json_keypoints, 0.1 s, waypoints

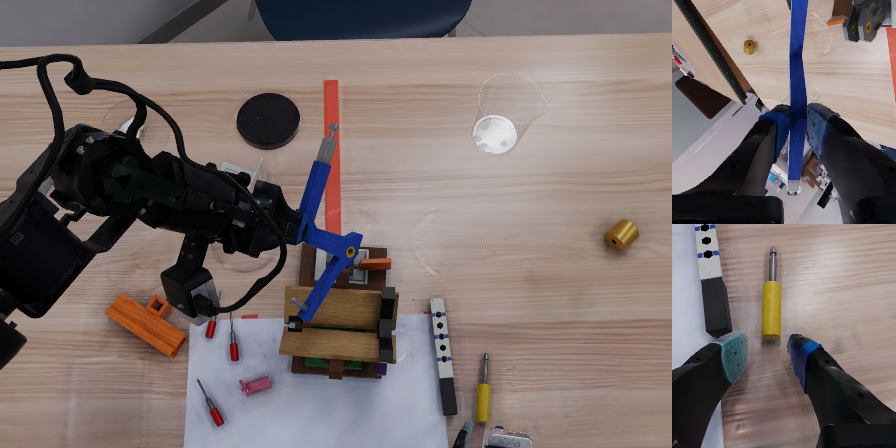R 161 -162 21, 79 -14 -60, -17 -99 0, 26. L 334 29 215, 2 -69 -72, 46 65 -61, 10. Camera 125 2 814, 33 -1 -94, -3 -100 0
{"right": {"points": [66.8, -145.4, 93.6, 165.1, -139.1, 21.4, 157.4, -184.2, 21.5]}, "left": {"points": [331.9, 112.1, 301.9, 340.6, 39.0, 206.0, 327.0, 19.7, 224.1]}}

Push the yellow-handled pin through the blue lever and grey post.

{"right": {"points": [72.9, -147.8, 89.0, 170.5, -139.7, 15.7, 162.8, -185.6, 15.3]}, "left": {"points": [333.1, 111.3, 304.7, 339.4, 34.7, 212.0, 330.2, 21.8, 224.2]}}
